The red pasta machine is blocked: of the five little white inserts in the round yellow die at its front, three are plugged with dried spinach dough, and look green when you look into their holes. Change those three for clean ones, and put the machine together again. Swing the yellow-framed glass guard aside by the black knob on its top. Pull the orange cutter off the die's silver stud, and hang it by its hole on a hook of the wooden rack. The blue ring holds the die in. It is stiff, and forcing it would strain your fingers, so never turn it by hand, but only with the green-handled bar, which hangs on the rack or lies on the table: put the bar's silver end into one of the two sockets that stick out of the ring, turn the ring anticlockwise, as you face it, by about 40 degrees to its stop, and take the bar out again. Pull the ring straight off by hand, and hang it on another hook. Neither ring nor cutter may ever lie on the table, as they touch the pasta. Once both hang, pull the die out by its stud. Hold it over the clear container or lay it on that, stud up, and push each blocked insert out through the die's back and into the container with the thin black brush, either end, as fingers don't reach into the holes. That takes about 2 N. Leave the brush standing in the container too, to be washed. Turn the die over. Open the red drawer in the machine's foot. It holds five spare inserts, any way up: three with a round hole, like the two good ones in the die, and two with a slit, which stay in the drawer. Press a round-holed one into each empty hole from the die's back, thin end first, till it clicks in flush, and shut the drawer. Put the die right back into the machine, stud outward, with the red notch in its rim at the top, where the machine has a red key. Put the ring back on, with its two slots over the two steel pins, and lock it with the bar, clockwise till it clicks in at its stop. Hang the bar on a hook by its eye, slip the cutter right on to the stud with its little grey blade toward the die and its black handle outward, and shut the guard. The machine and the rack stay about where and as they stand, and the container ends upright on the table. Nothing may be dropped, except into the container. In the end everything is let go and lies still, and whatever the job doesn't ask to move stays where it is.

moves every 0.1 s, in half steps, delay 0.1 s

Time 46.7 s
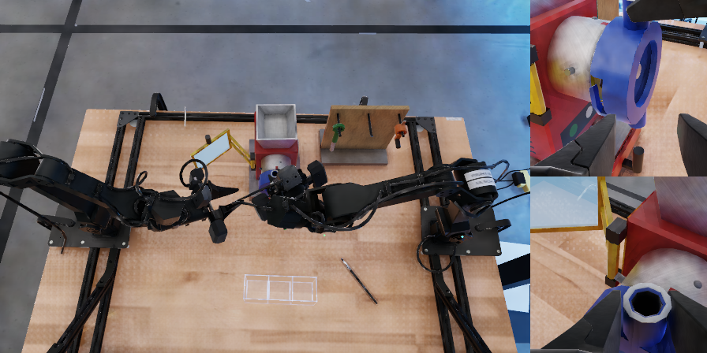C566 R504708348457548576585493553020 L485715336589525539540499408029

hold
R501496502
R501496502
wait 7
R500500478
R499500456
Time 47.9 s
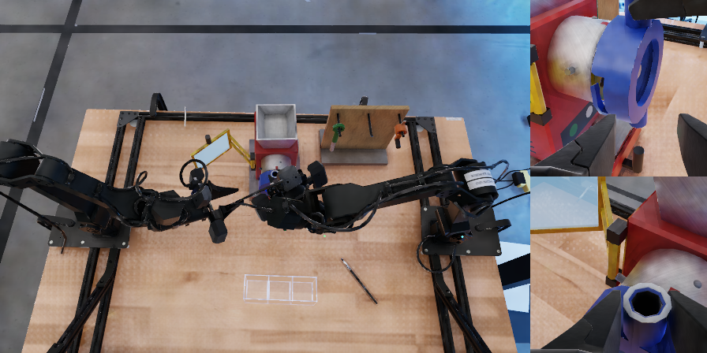C566 R504708347457548576585494552020 L485715336589525539540499408029

R521496443495500503490
R545492441491500504490
R578482458492504511490
R601476478494508516490
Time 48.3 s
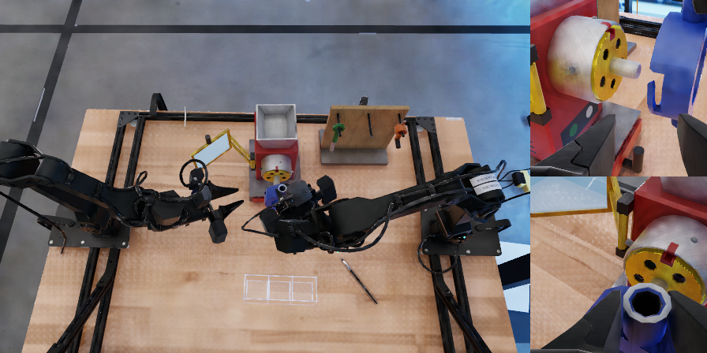C566 R511706337456549575585498552020 L485715336589525539540499408029

R611476513499512516490
R609478534501510515490
R604486554500508509490
R597492564500508504490
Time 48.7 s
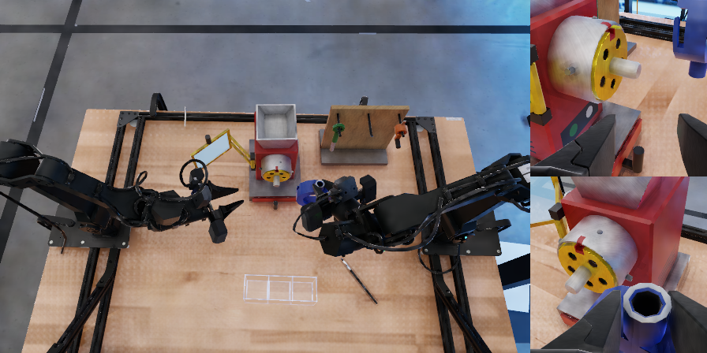C566 R532701340455545577588508546020 L485715336589525539540499408029

R593498573
R591500574498502496490
R584500573501496493490
R578500569503494492490
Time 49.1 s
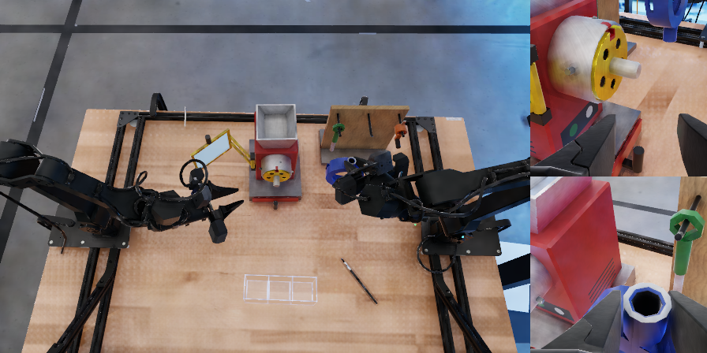C566 R551700354458546578590509543020 L485715336589525539540499408029

R564498556507492492490
R553492546510490493490
R534492530511490495490
R525492519507494497490
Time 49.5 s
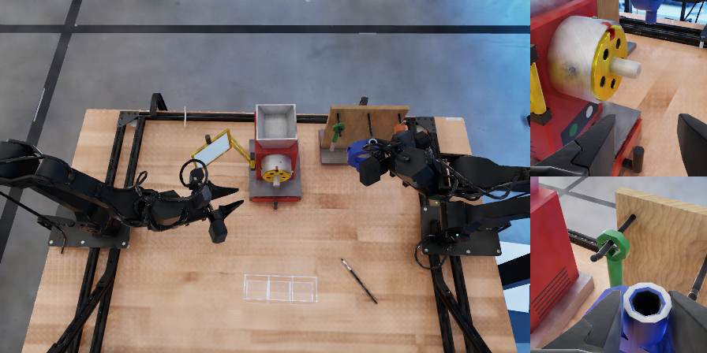C566 R563699365456544578587502549020 L485715336589525539540499408029

R511496508
R504500503
hold
hold
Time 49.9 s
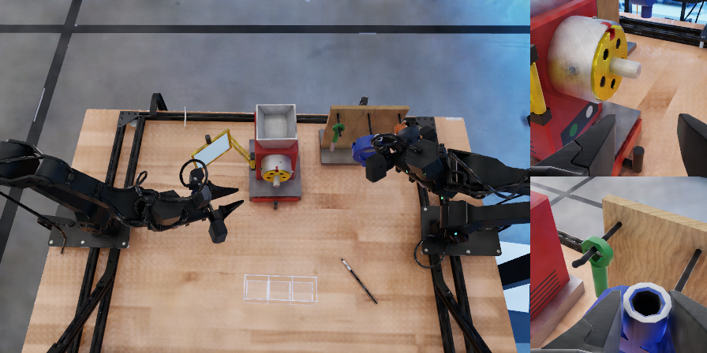C566 R565698367455543578587501550020 L485715336589525539540499408029

hold
hold
R501498524
R504498549503500501490
R503498561
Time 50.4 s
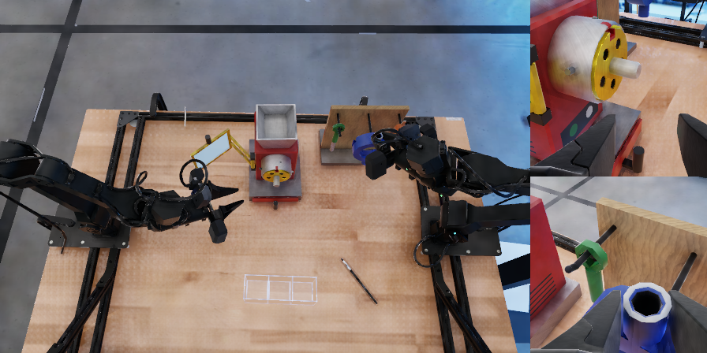C566 R566698370455543578587501549020 L485715336589525539540499408029

R503500561
R504506556496502500490
R501510544491500500490
R500514527487500500490
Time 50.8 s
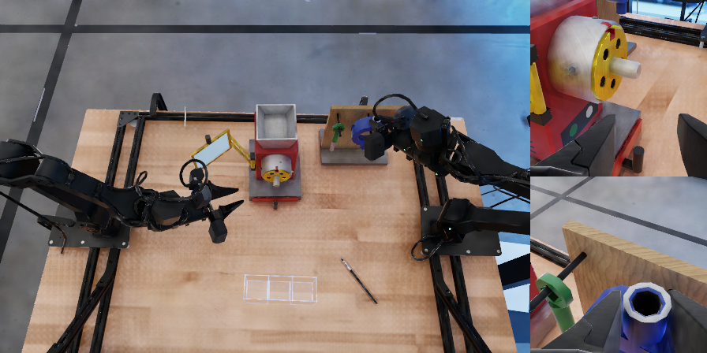C566 R566699381455544578587502549020 L485715336589525539540499408029

R500514513482500500490
R498514505484500499490
R500514504485500501490
R499508503492498502490
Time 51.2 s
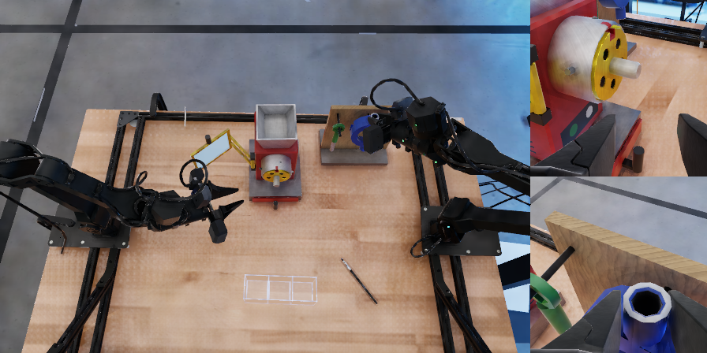C566 R566702384455552573587507549020 L485715336589525539540499408029

hold
hold
hold
hold
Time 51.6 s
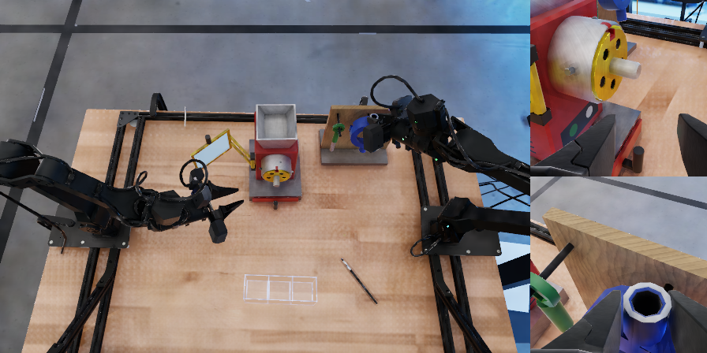C566 R566702384454554571587509549020 L485715336589525539540499408029

R500500500500500500514 L505502502512504512500
R500500500500500500514 L512502501526510525500
R511488481499500498512 L519504502541516540500
R520476464 L522506505552518548500
R523486433484502485500 L525506506556518551500
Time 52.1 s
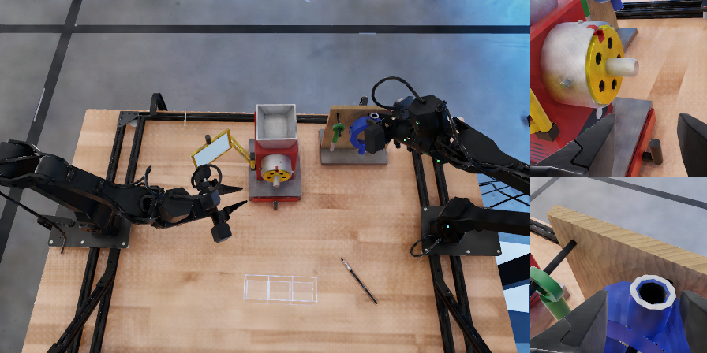C566 R568701382455554571587508549032 L487716337586535538531524408029

R522504412470502470500 L523504507556518553500
R507534399458498463500 L524504508556518553500
R491558398449494463500 L524504508558518552500
R477572402447494468500 L524504508556518553500
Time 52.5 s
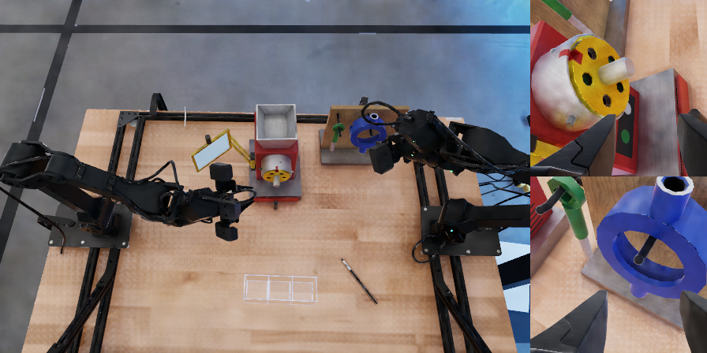C566 R571704365468576556587501549033 L492717338576549543502565424029

R474576404446496471500 L523500507556518553500
R472576405447498472500 L521502507556520553500
R475574406447500472500 L522502509558520552500
R478574404447502472500 L522502509556518551500
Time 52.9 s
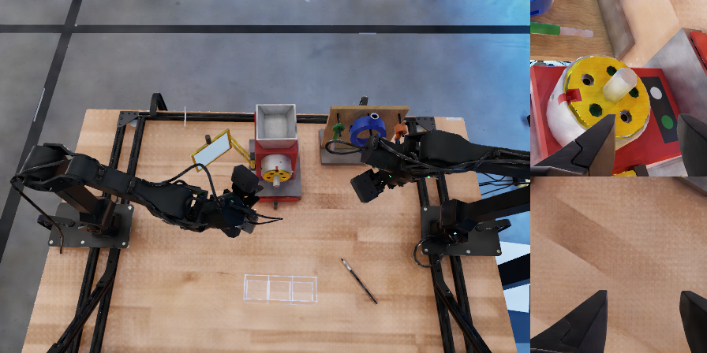C566 R566719345485596523587501550033 L497717340563555554466583456029

R479572401446504471500 L520502508553516550500
R478568399448504470500 L518500505544514541500
R478564399450502469500 L513500505536512534500
R478558404455498471500 L509502505525508524500
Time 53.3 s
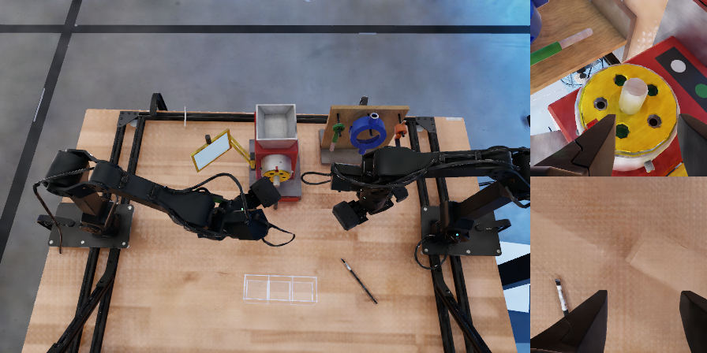C566 R562733326506599487588500547033 L501717341553553566436576490029

R478552408458496473500 L506500504517506516500
R480544425468492480500 L503500501508504507500
R480536439475490485500
R483524459483488493500
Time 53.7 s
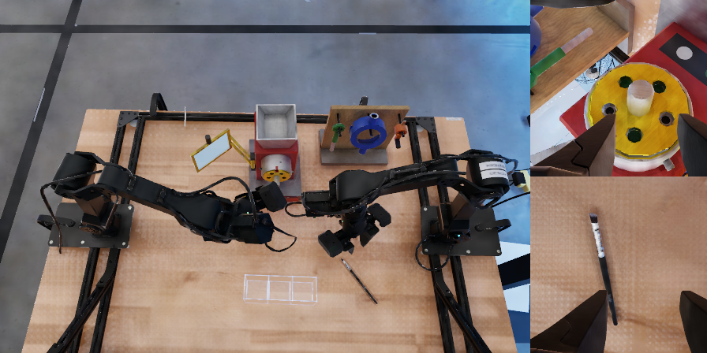C566 R558743309524590463586498551033 L502717342551551569429570500029

R487516473489490496500
R494506487495496498500
R497500495
hold
